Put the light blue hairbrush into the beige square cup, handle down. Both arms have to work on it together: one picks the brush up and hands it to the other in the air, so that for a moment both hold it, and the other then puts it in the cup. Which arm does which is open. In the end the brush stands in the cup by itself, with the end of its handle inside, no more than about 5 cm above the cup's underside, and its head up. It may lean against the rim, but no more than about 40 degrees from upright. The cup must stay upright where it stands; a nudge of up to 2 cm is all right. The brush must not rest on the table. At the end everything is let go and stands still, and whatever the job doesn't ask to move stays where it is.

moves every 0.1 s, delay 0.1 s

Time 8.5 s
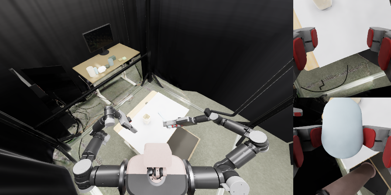C551 R538755368431570518572568512054e647666305 L460761370528595514541501409105e397708335

L553493509513526498500e519498502
L553492508514526498500e518499502
L552491506515526499500e518498501
L549490504515525499500e518497501
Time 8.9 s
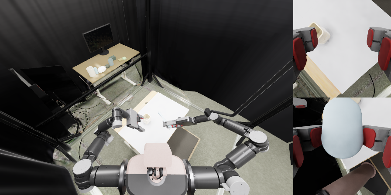C551 R538755368431570518572568512054e647666305 L484758374539590520501521402105e406707336

L548489503515523499500e518497500
L546488502515522500500e517497500
L543488499514521500500e517496500
L541488498514519500500e514498499
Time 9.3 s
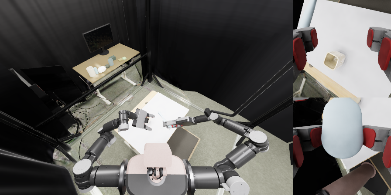C551 R538755368431570518572568512054e647666305 L504753375548584524468542415105e413706336

L537488498514518500500e513498499
L533489497512516500500e511498499
L529490497511513500500e510498499
L523492497510511500500e508499499
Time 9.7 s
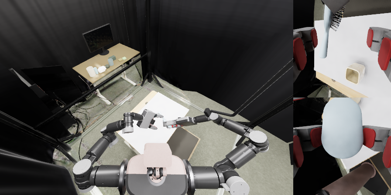C551 R538755368431570518572568512054e647666305 L520748374555579527449557436105e418705335

L518493497507509500500e506499499
L513495497505506500500e505498499
L508498498503503500500e503500500
L503500500e502500500
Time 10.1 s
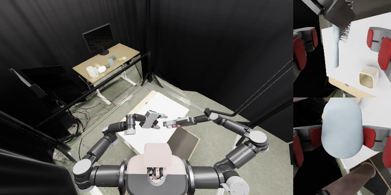C551 R538755368431570518572568512054e647666305 L527745372559576528442564449105e421705335

hold
hold
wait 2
L508509506502501500500e502506499
L523527514505502499500e507518495
